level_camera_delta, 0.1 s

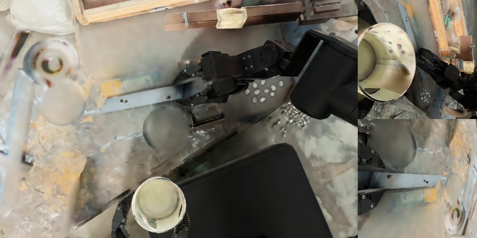R 21 846 155, -69 71 -14, -20 0 98, 35. L -22 783 -70, 25 47 85, 96 1 -29, 94. Camera 861, 2 99 11, 100 -2 0

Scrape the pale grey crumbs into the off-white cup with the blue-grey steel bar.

R500500500500500500465 L538503477499505499459
